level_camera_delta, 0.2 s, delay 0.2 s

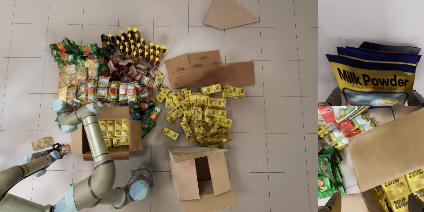R -586 1160 35, -6 98 -17, 93 -1 -36, 87. L -912 1521 -272, 39 91 11, -30 1 95, 87. Camera 1550, 0 100 10, 100 0 0

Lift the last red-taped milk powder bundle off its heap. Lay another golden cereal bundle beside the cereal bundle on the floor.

R508503506500498500501 L495489499500500500501
